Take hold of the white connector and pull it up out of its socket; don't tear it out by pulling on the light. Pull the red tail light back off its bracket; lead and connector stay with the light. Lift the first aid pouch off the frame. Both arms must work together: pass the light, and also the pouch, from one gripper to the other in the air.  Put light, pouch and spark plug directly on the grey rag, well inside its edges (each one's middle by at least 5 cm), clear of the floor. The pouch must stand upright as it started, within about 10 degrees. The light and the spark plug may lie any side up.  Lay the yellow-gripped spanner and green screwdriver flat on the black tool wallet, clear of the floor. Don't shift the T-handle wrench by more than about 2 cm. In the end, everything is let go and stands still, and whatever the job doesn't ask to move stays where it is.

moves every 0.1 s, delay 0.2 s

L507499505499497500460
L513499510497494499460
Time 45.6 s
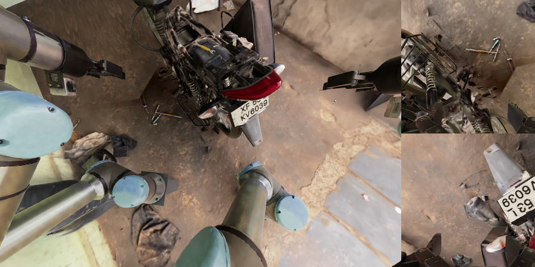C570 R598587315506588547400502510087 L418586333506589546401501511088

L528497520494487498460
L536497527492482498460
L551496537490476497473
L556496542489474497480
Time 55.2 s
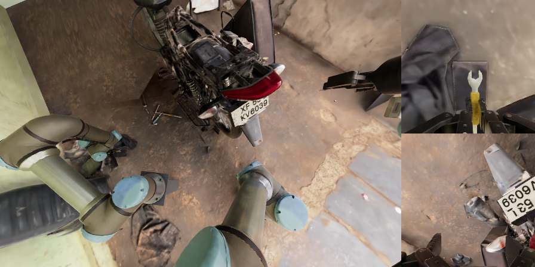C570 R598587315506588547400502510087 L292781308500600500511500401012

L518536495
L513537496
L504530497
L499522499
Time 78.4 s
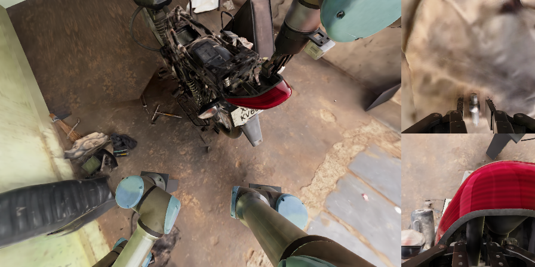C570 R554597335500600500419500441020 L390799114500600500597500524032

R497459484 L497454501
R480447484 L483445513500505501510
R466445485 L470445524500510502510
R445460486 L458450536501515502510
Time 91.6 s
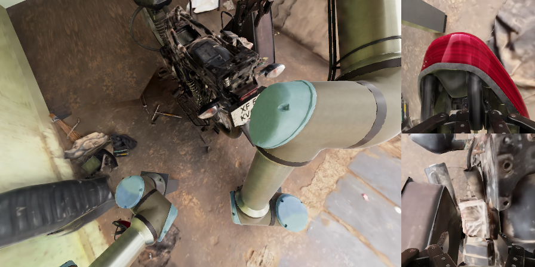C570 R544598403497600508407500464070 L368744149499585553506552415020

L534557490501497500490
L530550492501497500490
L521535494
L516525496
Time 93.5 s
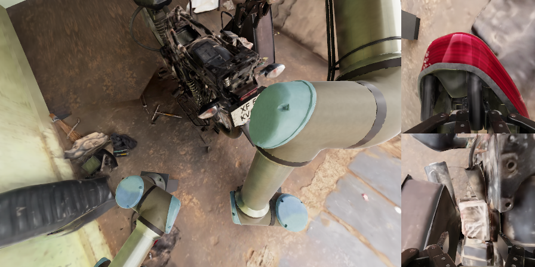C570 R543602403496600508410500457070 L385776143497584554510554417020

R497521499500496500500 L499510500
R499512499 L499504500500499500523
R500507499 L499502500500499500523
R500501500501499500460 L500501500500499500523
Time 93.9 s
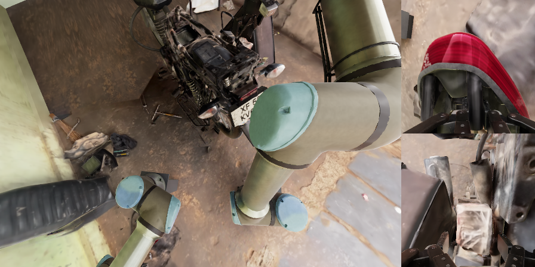C570 R542611402495600507414500449070 L385781143497584554510554417020

R499500500500499500460 L500500500500500501514
R499498500500500500460
R500498500500500500460
R500499499500500500460
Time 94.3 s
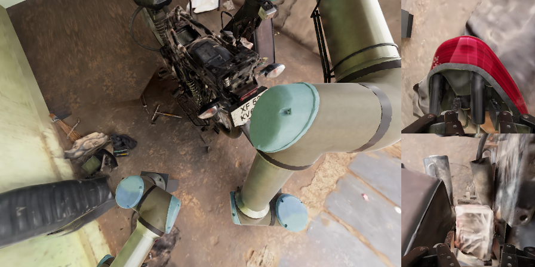C570 R542612402495600507414500449047 L385781143496584554511554417043

R500499499500500500468
R500499499500500500468
R500499499500500500468
hold
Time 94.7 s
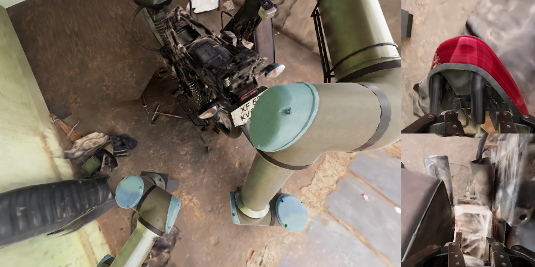C570 R542612402495600507414499449032 L384781143496584554510554417043

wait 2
R500492500 L500494496
R500485501 L501487491
R501469502 L501470482
R502462502 L501458476
R501450499502503501490 L495441482499502500528
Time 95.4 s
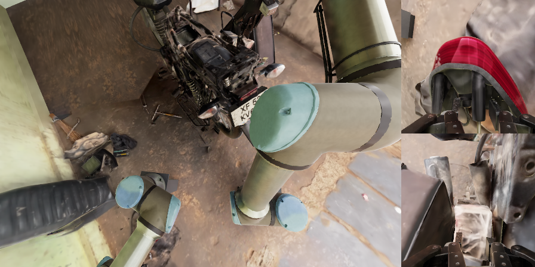C570 R542606402495600507414500449032 L385777141496584555510555417043

R499445495504505502490 L490433491498503501528
R488443485505512502490 L473439513496509503527
R478443477506516503490 L460451528495513505514
R459463468504520502490 L450461541494516506500
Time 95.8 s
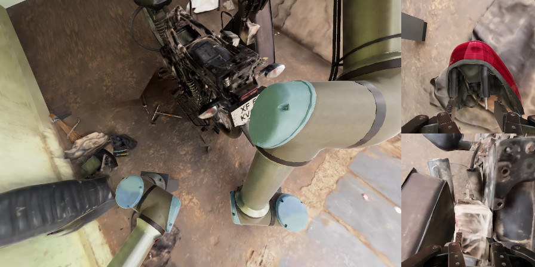C570 R541589401494599510412500453032 L382757137497584554508554416063

R448480464502520501490 L451462542494515507500
R439496462500521499490 L453463545494516507500
R440497463500522499490 L454463547495516507500
R439500463500524499490 L457463551496517507500
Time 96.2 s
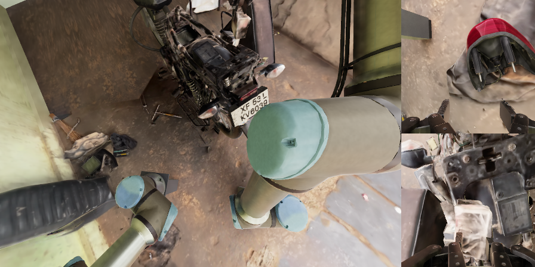C570 R523577388496599516402500479032 L363741154500588547484546413071

R439501463500525500490 L459464553496517507500
R439503463500526500490 L464464556496518507500
R440504463501527500490 L466465557496517508500
R440507463500527500490 L470465560497517508500
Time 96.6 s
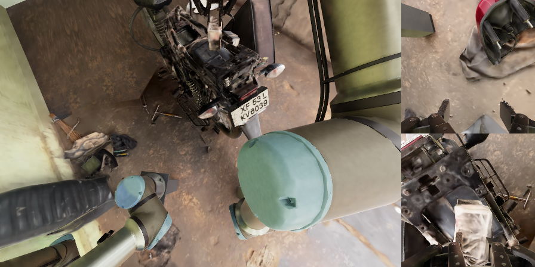C570 R503577375501599516400500506032 L350729171502590543464541416071

R440510463499527501490 L472466562498518508500
R440517465497526503490 L477466564499519508500
R441522466496526504490 L480466565499519508500
R442531469494525505490 L484466566500519508500
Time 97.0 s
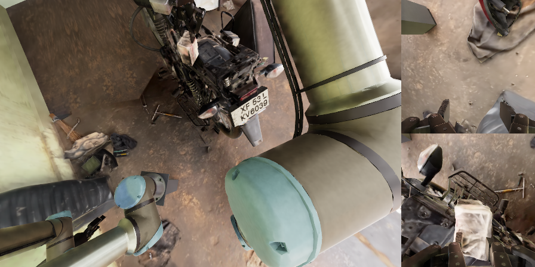C570 R481579361506599514408499540032 L339717193502592539442533425071

R443535470492524507490 L486467567500519508500
R446540472491523508490 L491468568501519508500
R447541472491522509490 L494468568501519508500
R453538476492519508490 L499468569502519507500
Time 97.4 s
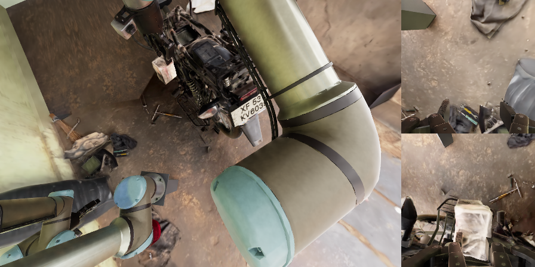C570 R458592348500600503429498570032 L333703221503592538421525445071

R459533479493516507490 L501468569502520507500
R471523486495512505490 L506467569503520506500
R479517489497509503490 L508467568503520506500
R490509495499504501490 L513467567504520505500
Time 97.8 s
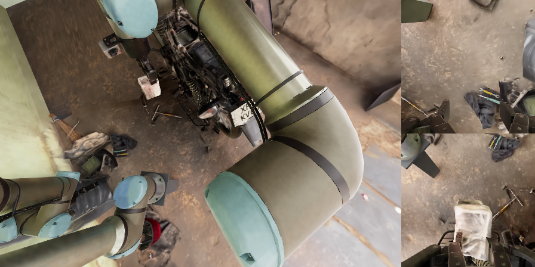C570 R442604340491599495446499584032 L333692247504592540407519467071

R496505498 L516467567504520505500
L521466565504520505500
L523465564504520505500
L527464561504519504500
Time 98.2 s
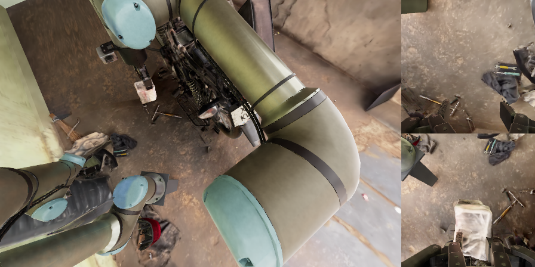C570 R440606338489599494449499586032 L339679272509590543401513493071

L529463560504519503500
L534462557504519502500
L536461555505519502500
L540459551505519502500
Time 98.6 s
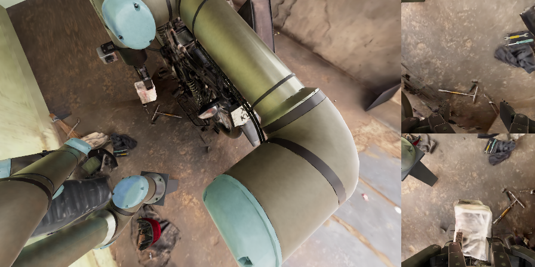C570 R440606338490599494449499586031 L348668291515589544402509515071

L542458548505518502500
L545456544504518501500
L547456541504518501500
L550454536503518500500
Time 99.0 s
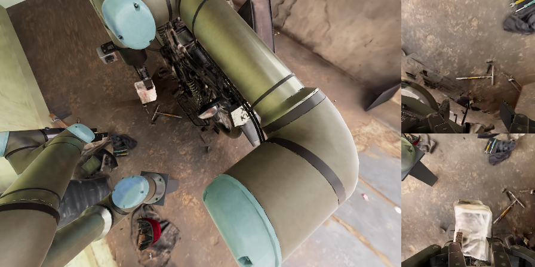C570 R440606338490599494449499586031 L363653310524586544408506539071

L552453532504517500500
L553451526503517500500
L554450521504517500500
L555448515503517499500
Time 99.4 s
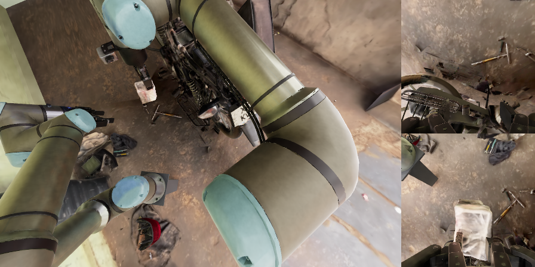C570 R440606338490599494449499586031 L384634324535584541421503561071

L556448511503517499500
L556447506502516499500
L555447502503516499500
L549452500502514499500
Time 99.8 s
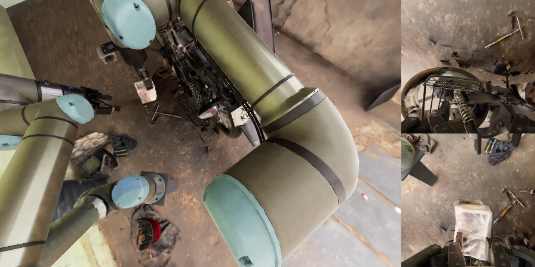C570 R440606338490599494449499586031 L402618329543583536434502575071

L544458500502513499500
L531471500501509499500
L522479499501506499500
L510490499
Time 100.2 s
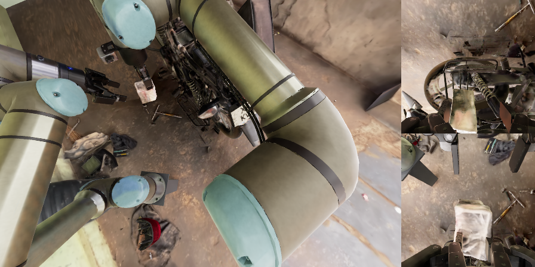C570 R440606338490599494449499586031 L421600329551581529450500586071

L504494500
L500499500
hold
hold
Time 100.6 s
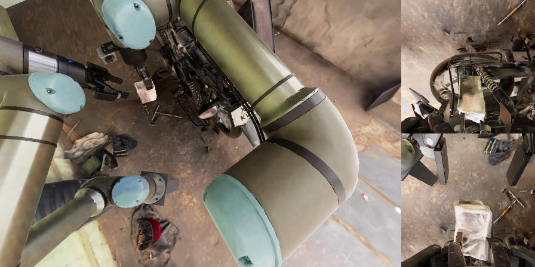C570 R440606338490599494449499586031 L423597329552581528452500588071

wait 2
L503504501
L506508502
L513518505
L517524506
L520529508
L519529508
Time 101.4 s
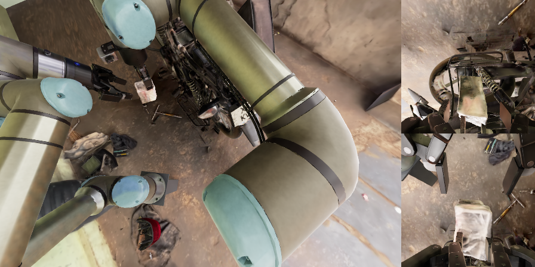C570 R440606338490599494449499586031 L426601330552581528452500588071

L515523507
L510517505
L506510504
L504508503
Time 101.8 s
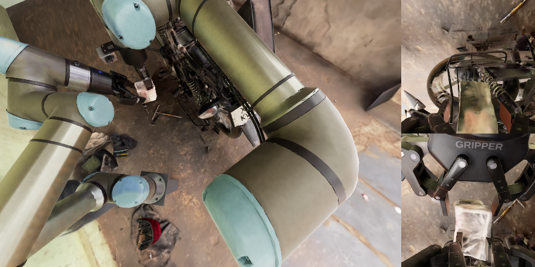C570 R440606338490599494449499586031 L433611333552581528452500588071

L502504501500500500460
L501502501500500500460
L500501500500500500460
L500500500500500500460
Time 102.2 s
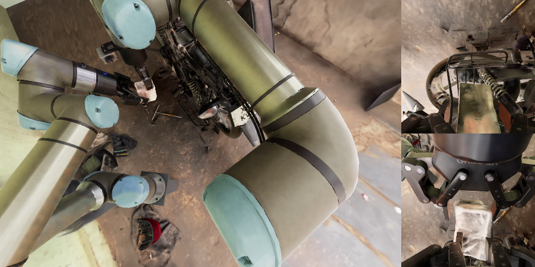C570 R440606338490599494449499586031 L434613334552581528452500588061

L500500500500500500462
L500501500500500500462
L500501500500500500462
hold
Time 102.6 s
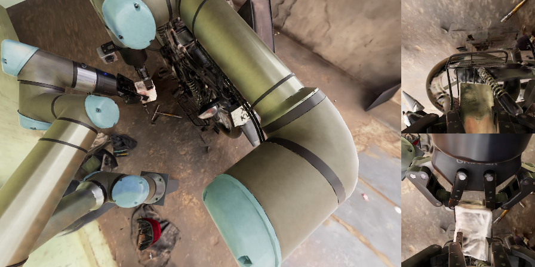C570 R440606339490599495449499586031 L434613334552581528452500588039

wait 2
R499499500500500500535
R499499500500500500535
R499499500500500500535
R501500500500500500527
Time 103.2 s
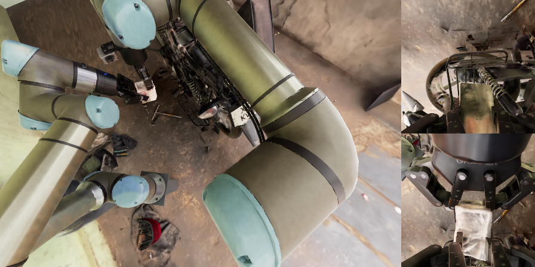C570 R440606339490599494449499586034 L434613334552581528452500588039

R502494500500500500516
R502487501
R505472502
R508464504
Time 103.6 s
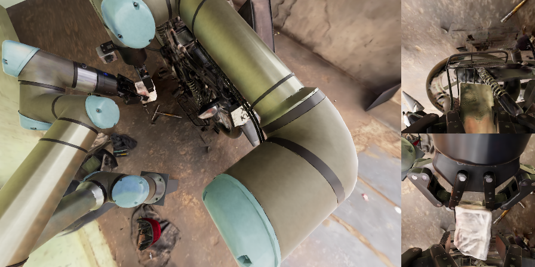C570 R440604338490599495449499586065 L434614334552581528452500588039

R524460507 L494504500500499501490
R536461510 L488508499500498501490
R542466511 L473519497500495501490
R538470510 L464526496501493501490
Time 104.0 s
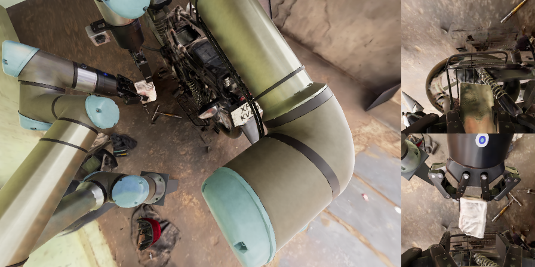C570 R448590341490599494449500586065 L432615334551581529451500587039

R529480507 L451535494501491502490
R521485505 L446539493501491503490
R509492502 L441542490500490503490
R504496501 L441542488500489502490
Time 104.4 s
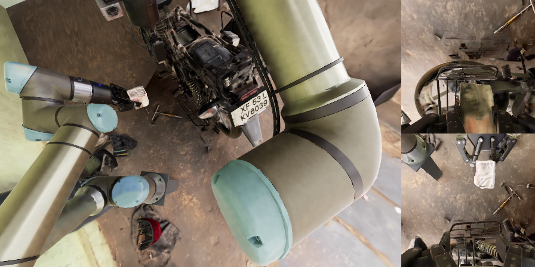C570 R458582343490599494449499586065 L419624332547582534443498582039

L441541483500488502490
L442540479501488502490
L444538473500489502490
L444538470500489502490
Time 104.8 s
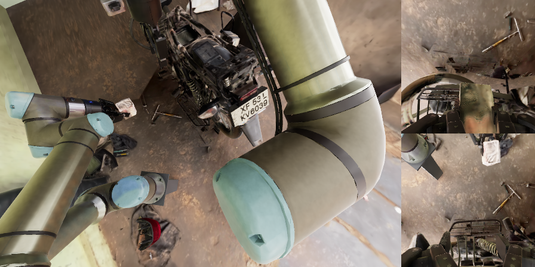C570 R460581344490599494449499586065 L394642326537583541431496572039

L447536465499489502490
L448535462500488502490
L451534458499488502490
L452534455499488501490
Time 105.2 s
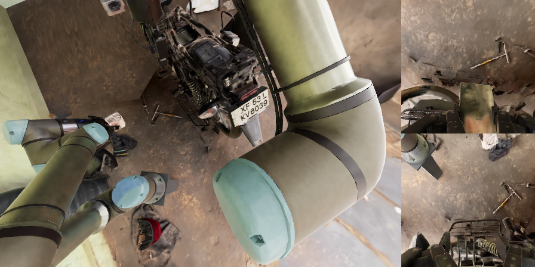C570 R460581344489599494449499586065 L376654315530584545422494563039

L456532451499488501490
L458531448499487500490
L462529445499487500490
L464529443499487500490
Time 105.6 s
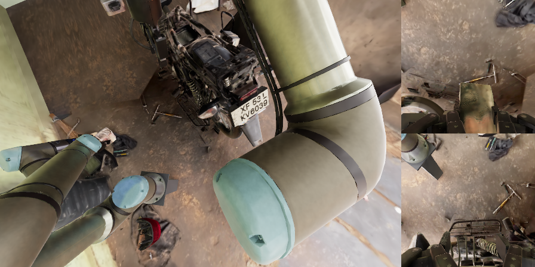C570 R460581344489599494449499586065 L359666298521585548413494550039

L468528440499487500490
L471528439499487500490
L475527437500487499490
L477526436500487499490
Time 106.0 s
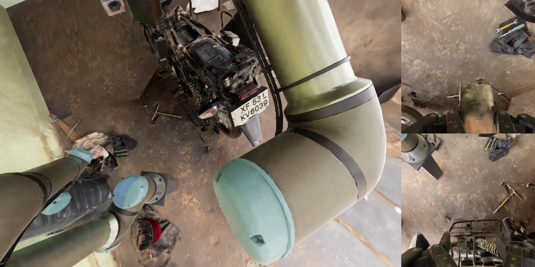C570 R460581344490599494449499586065 L346677276513586549406495534039

L480526435500487499490
L483526434500487499490
L488526432501487499490
L491526432501487498490
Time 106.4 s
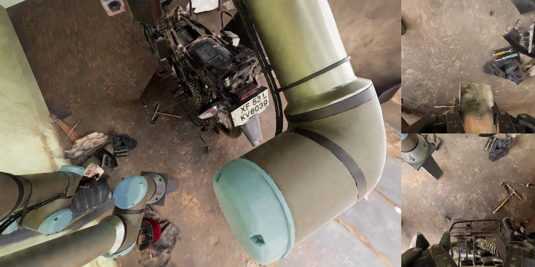C570 R460581344489599494449499586065 L338687252506586550402496518039

L496526432501488498490
L498527432501488498490
L503527432502488499490
L506528433502487499490
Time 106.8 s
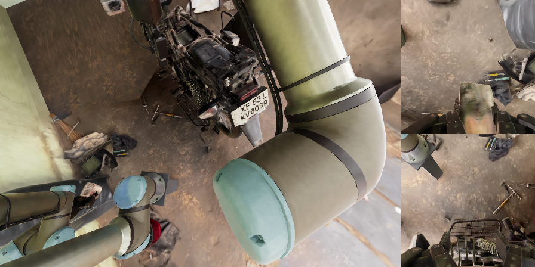C570 R460581344489599494449499586065 L335697227499586552400498502039

L511528434503487499490
L514528434503488498490
L518529435504488499490
L521529437504488499490
